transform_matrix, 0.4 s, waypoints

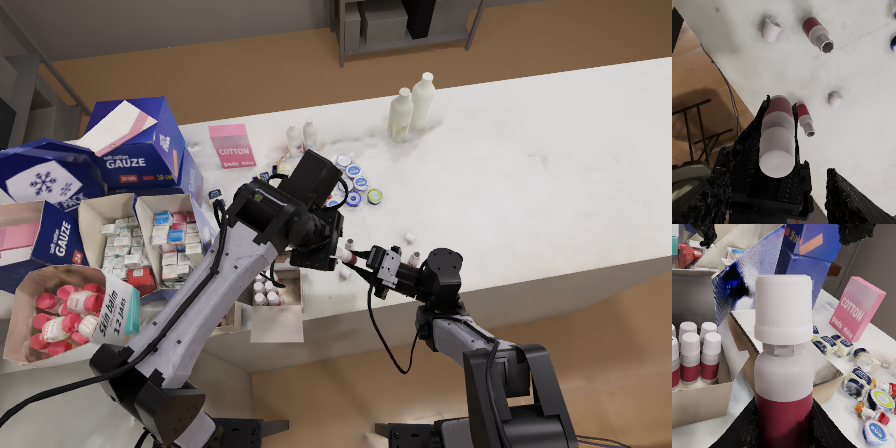R 330 -42 157, 39 92 -12, 90 -34 27, 21. L 320 -9 235, 16 -35 -92, 96 -16 23, 49. Camera 52 -23 878, 44 1 -90, 3 -100 0
right matrix: -0.207 0.899 0.385 0.330 0.212 -0.343 0.915 -0.042 0.955 0.271 -0.120 0.157; gripper: 0.021
left matrix: 0.230 0.960 0.159 0.320 0.923 -0.163 -0.350 -0.009 -0.310 0.227 -0.923 0.235; gripper: 0.049

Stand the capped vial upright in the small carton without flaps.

right gripper: 0.013
left matrix: 0.236 0.960 0.148 0.321 0.915 -0.168 -0.366 -0.017 -0.326 0.222 -0.919 0.215; gripper: 0.050
